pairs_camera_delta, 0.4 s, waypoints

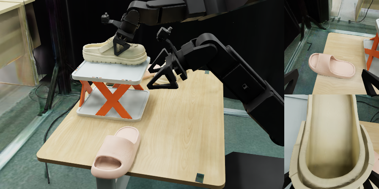R -91 -189 1218, -39 67 63, 15 -63 76, 87. L 28 -49 848, -85 45 30, 5 -48 87, 99. Camera 653, 0 -88 -48

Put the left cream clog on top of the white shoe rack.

R: position x=+0 y=+6 z=-3 rotation rx=+0.4 ry=-0.3 rz=-0.2 grip=+13 | L: position x=+0 y=+0 z=+0
